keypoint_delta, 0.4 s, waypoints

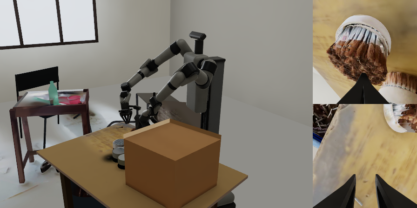R -201 779 1768, 14 94 -31, -28 -27 -92, 27. L -124 773 1624, -46 87 17, 49 40 -77, 0. Camera 835, 0 34 94, 100 0 0

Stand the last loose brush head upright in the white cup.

R498504501416505547451515532 L502504500504502500504502501
